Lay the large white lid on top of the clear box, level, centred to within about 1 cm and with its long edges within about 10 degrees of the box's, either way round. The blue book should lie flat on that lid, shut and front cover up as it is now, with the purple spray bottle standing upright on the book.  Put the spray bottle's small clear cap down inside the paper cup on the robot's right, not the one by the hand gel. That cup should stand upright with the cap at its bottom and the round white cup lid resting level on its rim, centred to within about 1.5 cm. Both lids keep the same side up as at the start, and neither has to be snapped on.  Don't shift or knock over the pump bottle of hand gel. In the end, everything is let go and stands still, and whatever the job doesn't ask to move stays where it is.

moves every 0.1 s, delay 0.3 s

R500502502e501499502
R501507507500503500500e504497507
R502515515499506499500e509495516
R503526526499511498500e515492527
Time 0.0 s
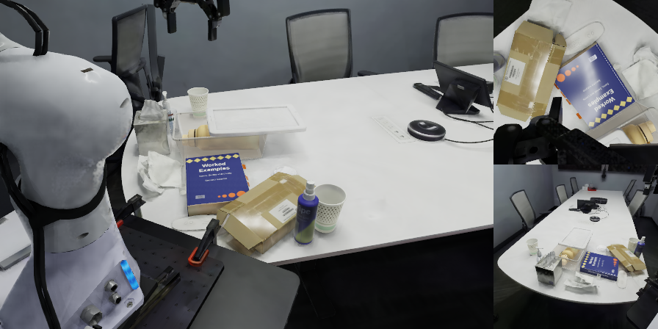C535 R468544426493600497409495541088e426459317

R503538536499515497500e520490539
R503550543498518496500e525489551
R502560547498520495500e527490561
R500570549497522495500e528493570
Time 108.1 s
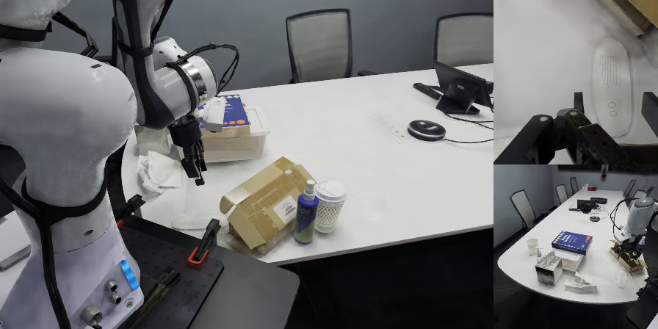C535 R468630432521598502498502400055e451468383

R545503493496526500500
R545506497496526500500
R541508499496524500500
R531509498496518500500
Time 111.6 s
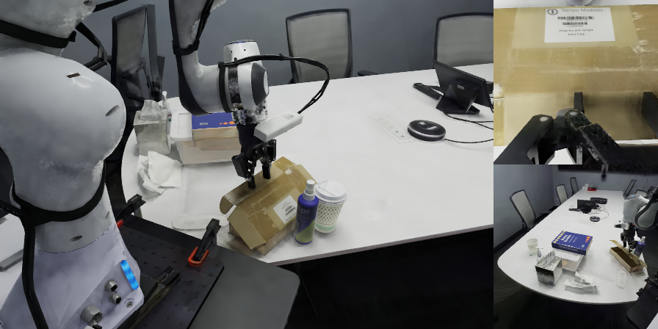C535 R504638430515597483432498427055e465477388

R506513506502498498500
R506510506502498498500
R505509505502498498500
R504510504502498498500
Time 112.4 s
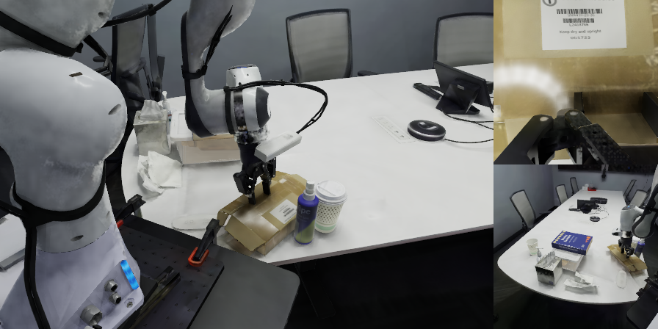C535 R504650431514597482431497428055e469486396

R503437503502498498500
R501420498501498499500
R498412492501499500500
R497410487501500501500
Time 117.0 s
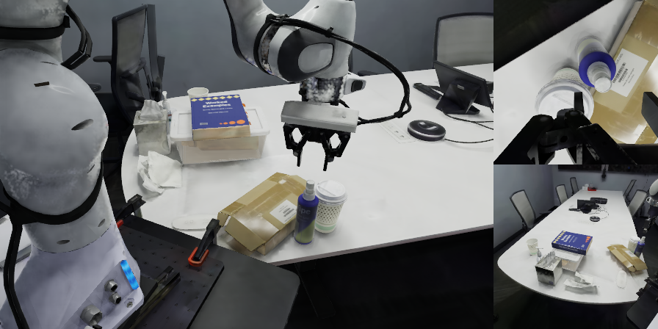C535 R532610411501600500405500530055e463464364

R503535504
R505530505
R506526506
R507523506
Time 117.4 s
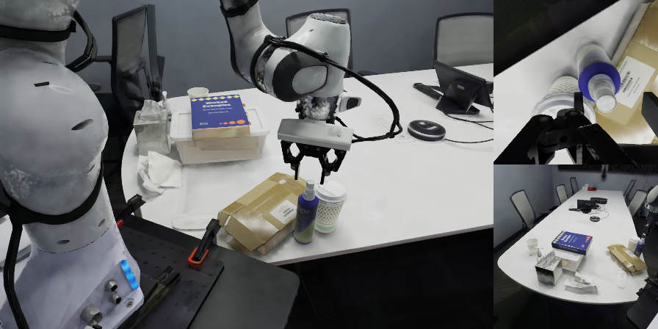C535 R531619410501600500405501531055e468467368

R507520506
R507518506
R507517506
R507517506
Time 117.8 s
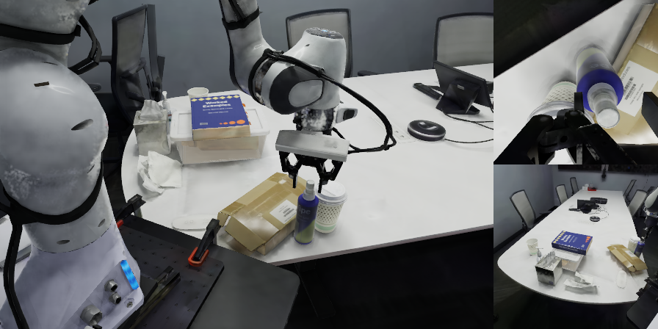C535 R530625410501600499405501531055e471470371

R506518505
R506516505
R506513505
R506511506
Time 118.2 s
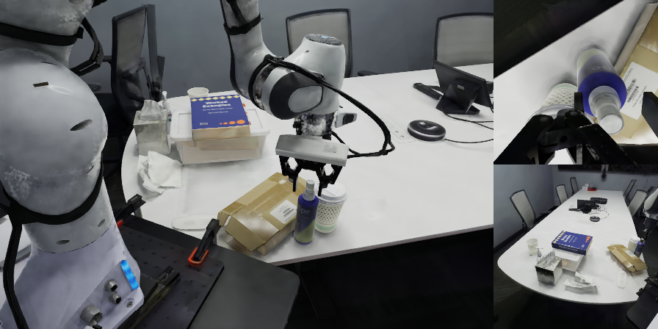C535 R531627410501600499405501531055e472471372

R506509506
R506509506
R506509506
R505508504
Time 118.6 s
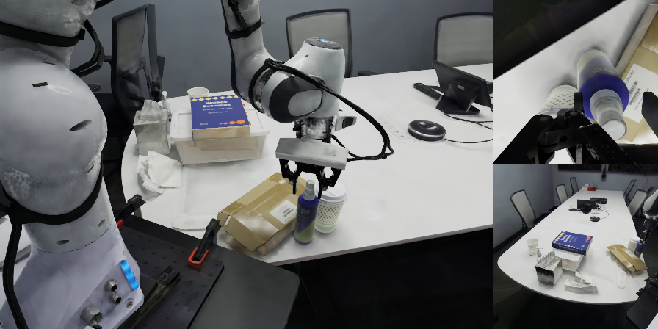C535 R531629410501600499405501531055e473472373

R503507503
R502504501
hold
hold
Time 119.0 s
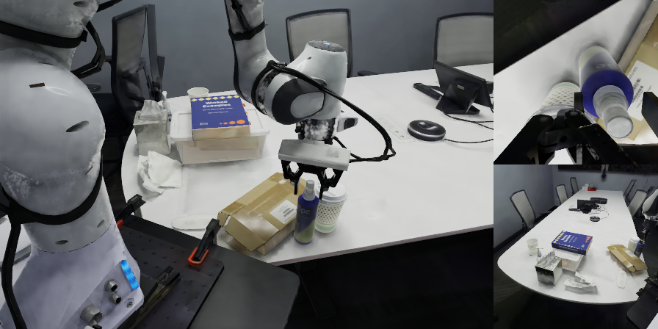C535 R532630411501600500405501530055e475473374

R499497500
R498497500
R498497499
R498497499
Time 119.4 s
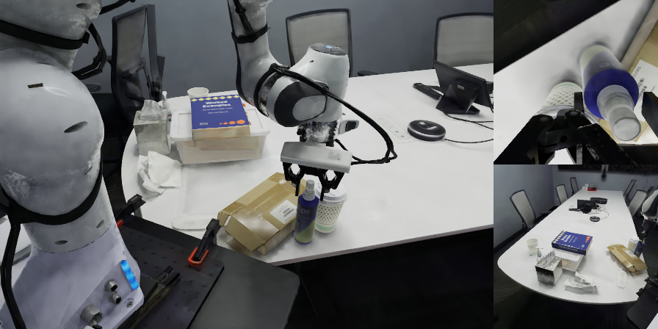C535 R533631412500600500404500530055e476475374

R498497499
R498497499
R498497499
R498497499500500500460
R498497499500500500460
R498498499500500501460
R497499498500500501460
R497499498499500501468
R497499498499500501472
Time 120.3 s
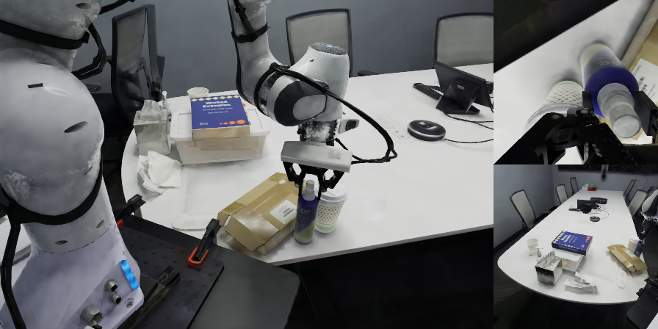C535 R533631412500600500404500530036e476474374

R497499498499500501472
R498500498500500500472
hold
hold
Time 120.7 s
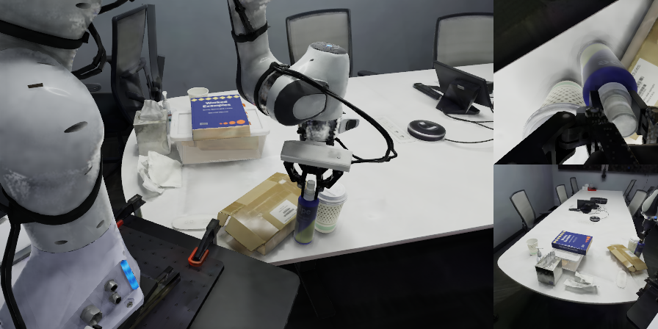C535 R533631412500600500404500530028e476474374

hold
hold
hold
hold
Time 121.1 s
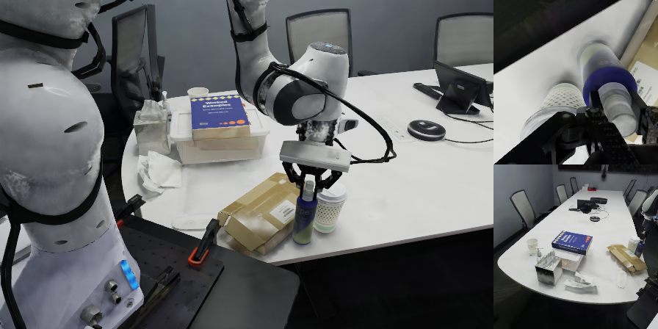C535 R532631411500600500405500530028e476474374

hold
hold
hold
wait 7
R500478500
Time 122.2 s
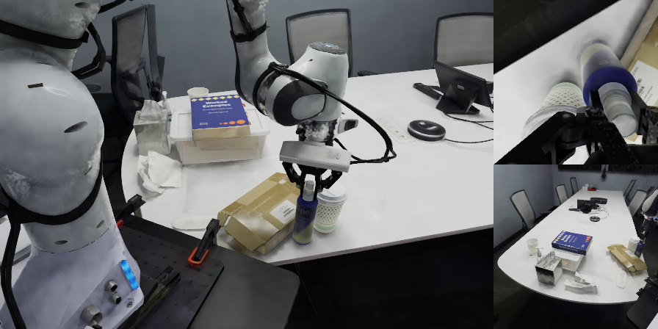C535 R532631412500600500405500530028e476474374

R500456500
R499435500
R496420498
R493414496
R491414494497501502490
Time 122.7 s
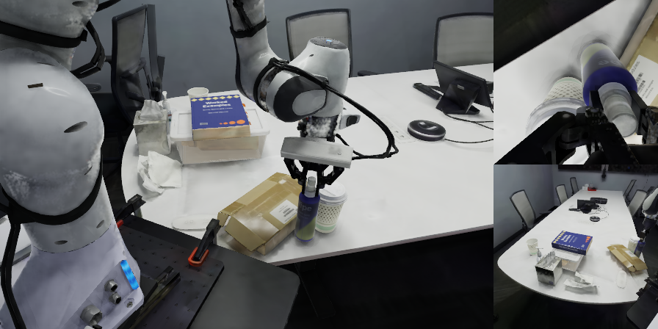C535 R533626412501600501405501530028e473472372

R489418496497501502490
R488421498497501501490
R481433514497502501490
R475443528497502501490
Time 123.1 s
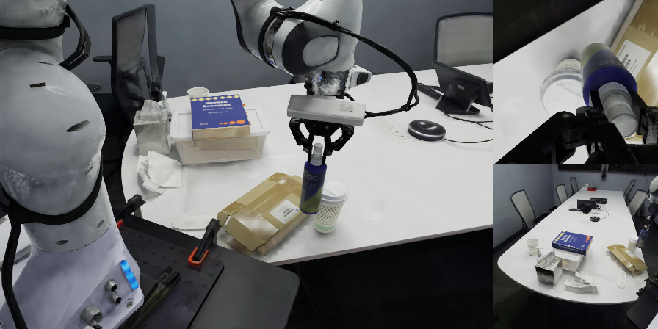C535 R534603413501600502404500528028e461462361

R473463538497502501490
R473479543496501500490
R476491543496502500490
R478496542495502500490
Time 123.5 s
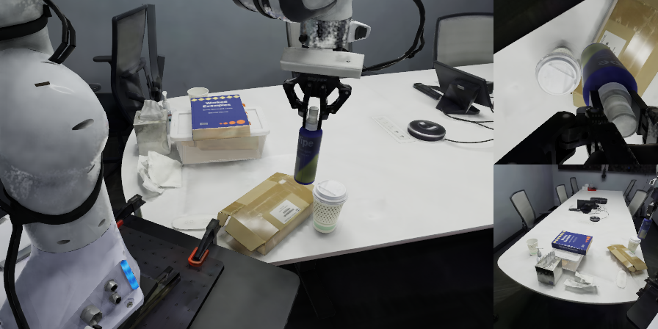C535 R529584418500600503404499529028e450457352

R481497542495502501490
R483498543495502501490
R484499545496502500490
R483500546496502500490
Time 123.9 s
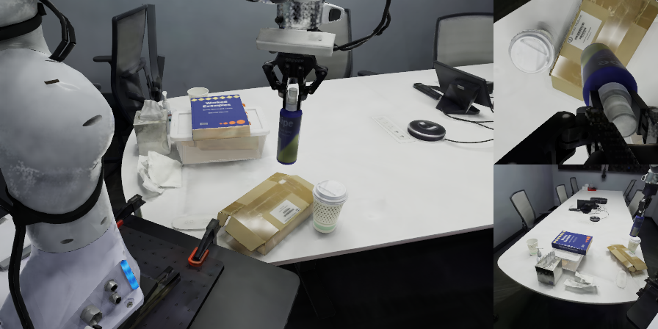C535 R519580430500600504404499528028e447457352

R482501546496502500490
R482500547495502500490
R482500547495502500490
R483500547495502500490
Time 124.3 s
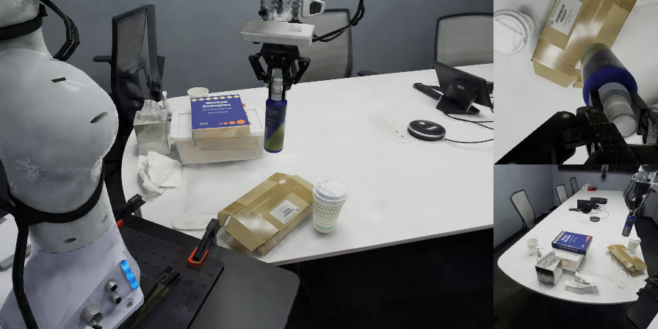C535 R512579442500600504404499528028e447457356

R483501548495502500490
R483501548495502500490
R483502548495502500490
R482502548495502500490
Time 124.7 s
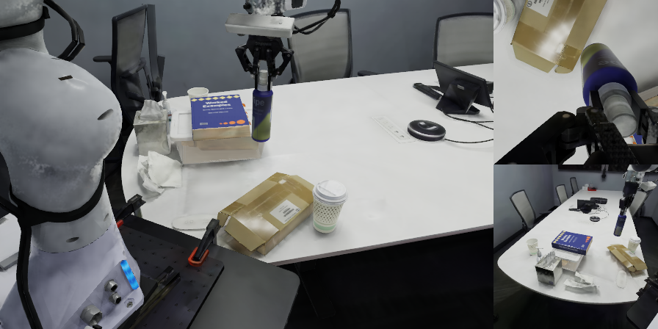C535 R504579455500600504404499528028e448458361

R482502549496502500490
R482502549496502499490
R482502549495502499490
R482502549495502499490
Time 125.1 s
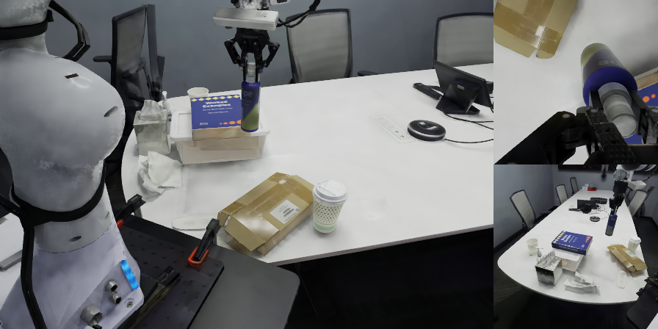C535 R497578467499600504404498528028e450461368

R482503549495503499490
R482503550495503499490
R481504550495503499490
R481504550496502499490
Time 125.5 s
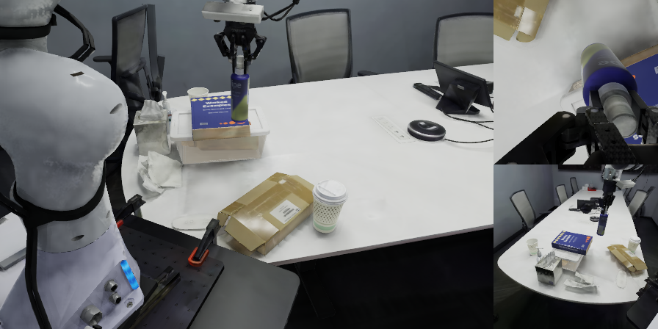C535 R489577480499600504404498528028e451463374

R481505550496502499490
R481505550496502499490
R481505549495502498490
R481507550495503498490
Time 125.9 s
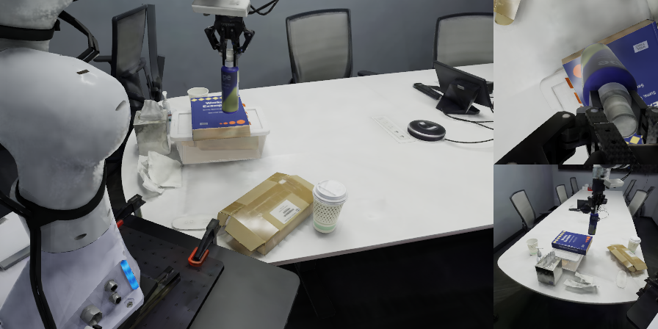C535 R482577492499600504404498528028e451468382

R481510550495503498490
R482512548496503498490
R489512538496503498490
R494519528496503498490
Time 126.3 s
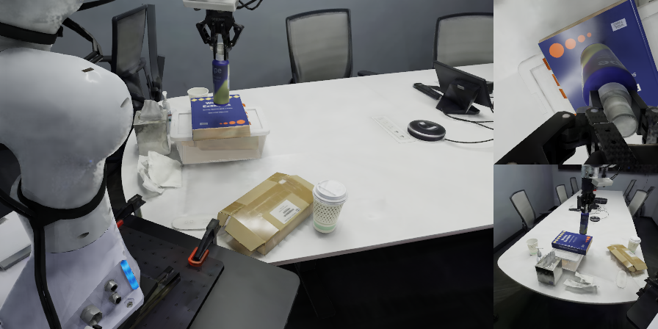C535 R475576505498600503404497527028e451473390

R498524520496503498490
R500526515496503498490
R500526513496502498490
R500523512496502497490
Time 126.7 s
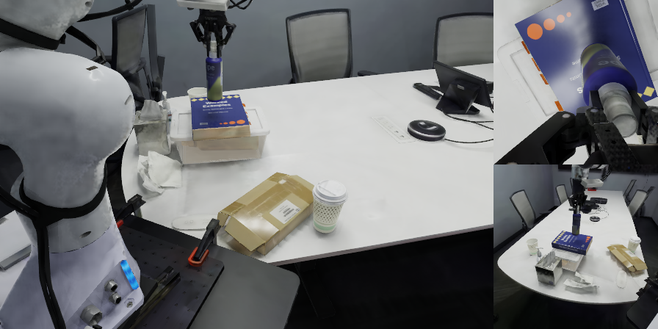C535 R469578514498600503404497528028e451479397

R499519512497502497490
R499517511497502497490
R500514510498503497490
R501514508498503497490
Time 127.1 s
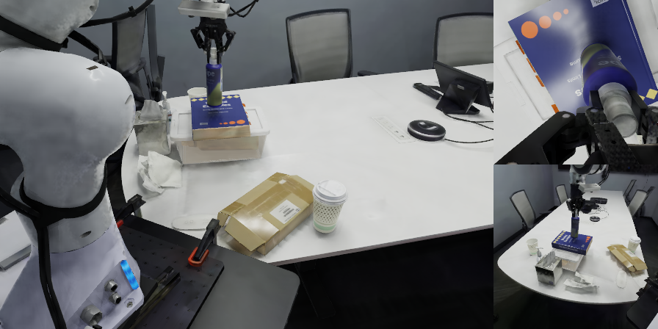C535 R469584516497600502404497528028e452483401

R502514507498503497490
R502514507498502497490
R502514508498502497490
R502513508498502497490
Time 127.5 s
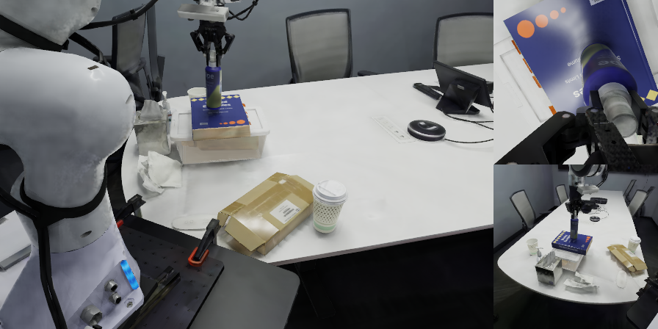C535 R468586517497600501404497528028e452484402

R502511508499502497490
R502510508499502497490
R502509508499502497490
R502509507499502497490
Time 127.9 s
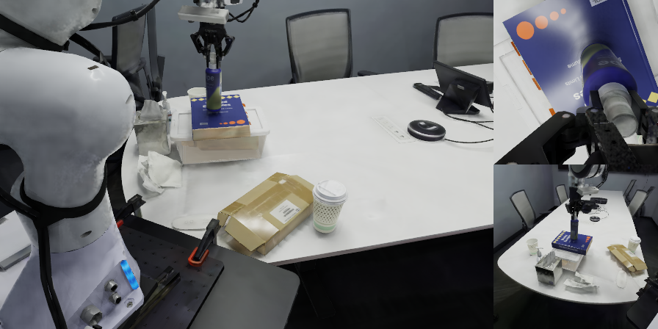C535 R468587517497600501404497528028e452485403

R501508507499502498490
R501507505
R501503503
hold
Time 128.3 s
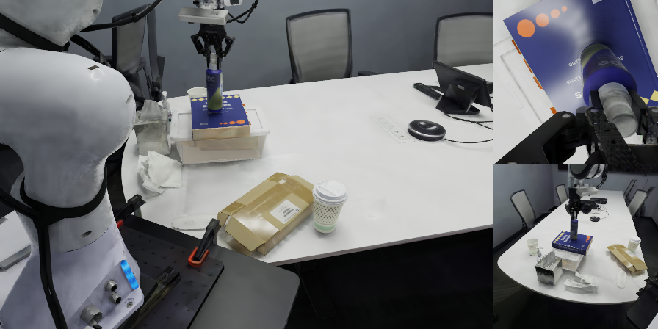C535 R468588518499600500404499529028e452486403

R502499498
R501500496
R501499496
R501499496
